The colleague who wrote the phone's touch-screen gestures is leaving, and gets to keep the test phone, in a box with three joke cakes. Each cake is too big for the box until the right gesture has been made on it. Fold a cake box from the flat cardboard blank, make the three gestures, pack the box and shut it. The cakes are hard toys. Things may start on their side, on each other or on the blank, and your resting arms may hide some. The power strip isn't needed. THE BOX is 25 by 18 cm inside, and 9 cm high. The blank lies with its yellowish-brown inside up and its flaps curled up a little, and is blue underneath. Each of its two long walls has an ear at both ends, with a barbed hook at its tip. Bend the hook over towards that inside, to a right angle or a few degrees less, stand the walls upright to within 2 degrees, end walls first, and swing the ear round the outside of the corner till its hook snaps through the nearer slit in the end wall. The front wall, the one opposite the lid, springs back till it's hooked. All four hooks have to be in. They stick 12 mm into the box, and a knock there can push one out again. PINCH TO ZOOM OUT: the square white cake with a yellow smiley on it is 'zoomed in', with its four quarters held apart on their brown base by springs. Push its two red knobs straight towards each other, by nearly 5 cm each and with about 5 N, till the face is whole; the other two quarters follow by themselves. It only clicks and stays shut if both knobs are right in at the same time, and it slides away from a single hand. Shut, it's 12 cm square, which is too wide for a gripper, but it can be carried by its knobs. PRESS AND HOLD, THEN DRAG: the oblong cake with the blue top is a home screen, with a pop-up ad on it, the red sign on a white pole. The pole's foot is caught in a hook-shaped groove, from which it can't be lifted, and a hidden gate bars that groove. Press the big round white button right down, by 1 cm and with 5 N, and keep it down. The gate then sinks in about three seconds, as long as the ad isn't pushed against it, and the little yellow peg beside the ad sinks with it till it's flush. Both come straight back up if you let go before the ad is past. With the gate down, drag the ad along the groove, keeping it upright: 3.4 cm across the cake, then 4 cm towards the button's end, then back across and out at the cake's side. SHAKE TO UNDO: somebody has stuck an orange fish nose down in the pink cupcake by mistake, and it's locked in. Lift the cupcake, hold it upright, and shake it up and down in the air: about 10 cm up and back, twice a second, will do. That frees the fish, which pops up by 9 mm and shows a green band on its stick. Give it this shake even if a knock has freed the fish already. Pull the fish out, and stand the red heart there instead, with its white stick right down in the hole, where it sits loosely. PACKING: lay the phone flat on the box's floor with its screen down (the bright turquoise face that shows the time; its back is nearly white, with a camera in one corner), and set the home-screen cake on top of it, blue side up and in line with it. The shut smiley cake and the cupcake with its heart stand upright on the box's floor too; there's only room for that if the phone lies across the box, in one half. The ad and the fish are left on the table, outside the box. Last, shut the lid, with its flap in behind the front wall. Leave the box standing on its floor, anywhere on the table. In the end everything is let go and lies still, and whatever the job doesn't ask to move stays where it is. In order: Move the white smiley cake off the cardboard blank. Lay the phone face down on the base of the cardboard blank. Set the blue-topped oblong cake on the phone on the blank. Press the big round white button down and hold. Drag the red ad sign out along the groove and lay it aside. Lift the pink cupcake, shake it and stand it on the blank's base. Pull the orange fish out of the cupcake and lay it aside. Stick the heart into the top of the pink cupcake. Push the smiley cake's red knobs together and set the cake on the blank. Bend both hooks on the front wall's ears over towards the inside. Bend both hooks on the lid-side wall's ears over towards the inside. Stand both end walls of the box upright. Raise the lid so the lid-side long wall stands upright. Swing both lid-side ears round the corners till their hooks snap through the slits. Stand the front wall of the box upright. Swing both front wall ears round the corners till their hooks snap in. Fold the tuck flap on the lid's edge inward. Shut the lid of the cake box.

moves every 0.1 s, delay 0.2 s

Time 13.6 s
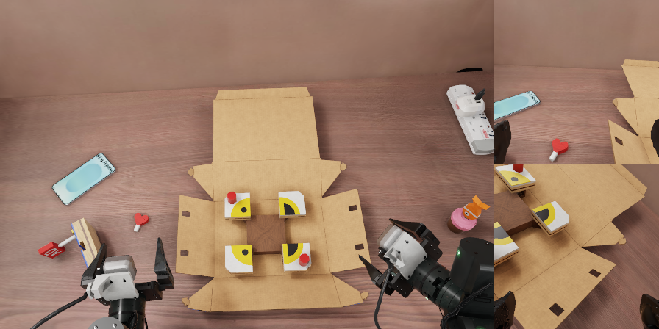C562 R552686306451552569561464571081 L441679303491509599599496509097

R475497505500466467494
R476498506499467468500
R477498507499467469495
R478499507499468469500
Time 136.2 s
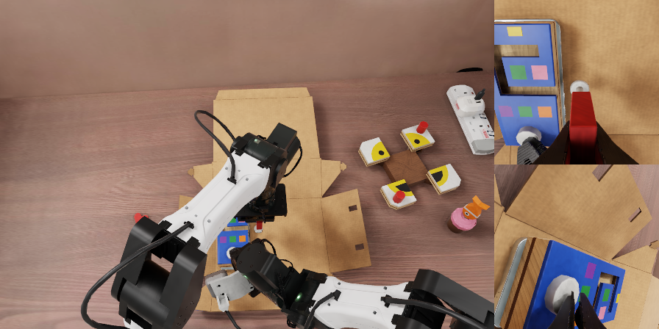C562 R484712310449564558471424558000 L498704324500600498600500504011

R498495503 L498501500
R498495503 L498501500
R499495502 L498502500
R499496502 L498501500
R499497502 L498502500
R499497502 L498501500
R499497502 L498501500
R499497502 L498502500
R499497501 L498501500
R499497501 L498501500
R499497501 L498501500
R499497501 L498501500
R500497501 L498501500
R499497501 L498501500
R499498501 L498501500
R502488499 L499489502501500500490
R505479497501500502500 L500476503502500499490
R514466486501500502500 L496458507504499499490
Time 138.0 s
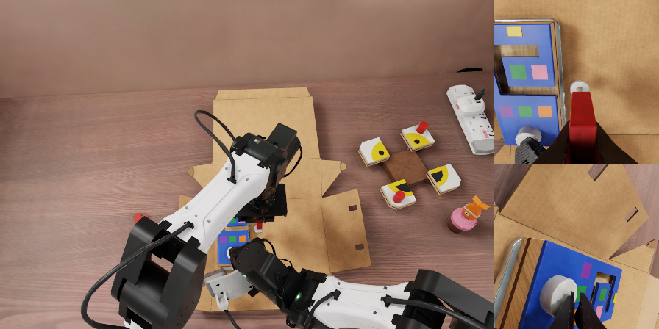C562 R484711311450564558471424558000 L498704324499600497600501504011

R520455478502500503500 L490446509505498499490
R535453484499511508500 L465460513511488506490
R547459495496523513500 L443477516517479513490
R560472506492534515500 L423488515520472520490
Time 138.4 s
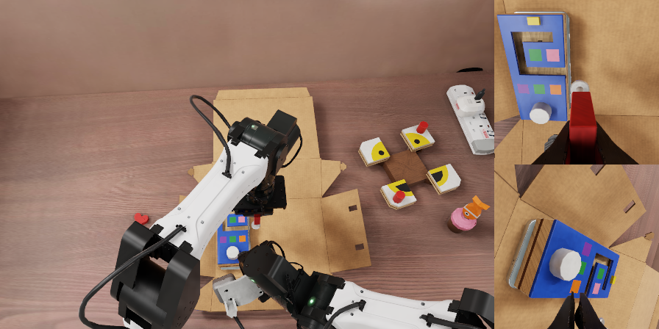C562 R491704305452567557468426560000 L496693324498600496600502506011

R567480513490541517500 L414490516523468523490
R569481516490544519500 L410490518524467524490
R567481514490544520500 L408490517525467525490
R563477514491543522500 L408491516525467526490
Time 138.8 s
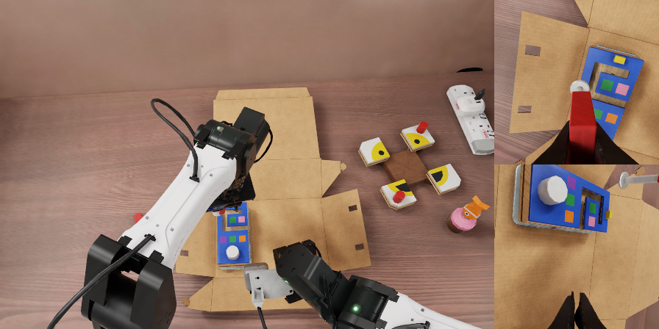C562 R510695305465569563495431572000 L475691329480597509593516532011

R559473515492542523500 L408492514525467526490
R556469515493541524500 L408499512523467527490
R552467515494540525500 L408504510521467528490
R552471513494539524500 L409509509520468528490
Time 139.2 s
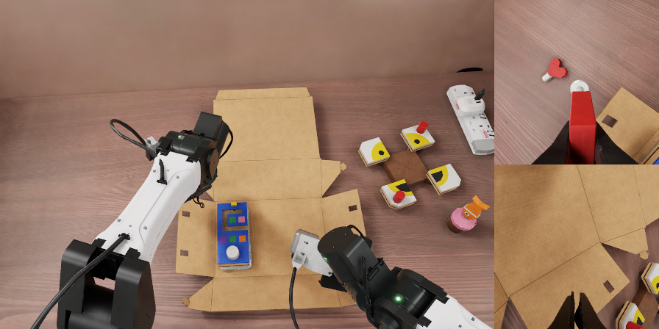C562 R535692309488575565538443573000 L448693335453586518572525565011

R553476512493538523500 L410516508518468529490
R554480512491538521500 L410517506517468528490
R553484513490537520500 L412512508519468528490
R553485514491537519500 L418507508520470527490
